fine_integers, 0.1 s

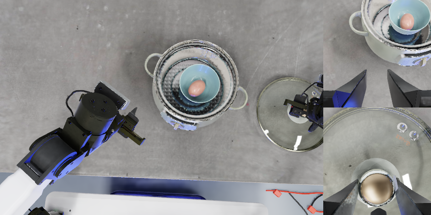R 354 -413 82, 23 -8 -97, -30 -95 0, 44. L 313 79 219, 51 -35 -78, -57 -82 -1, 26. Camera 197 -1 826, 19 0 -98, 5 -100 1
35426,-41287,8161,30436,-4697,3754,4447,31284,7924,21876,26658,-8422,9375,2631

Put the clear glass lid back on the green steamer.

35977,-41490,9120,30291,-4561,4306,0,31355,7710,22445,26376,-8438,9517,2692
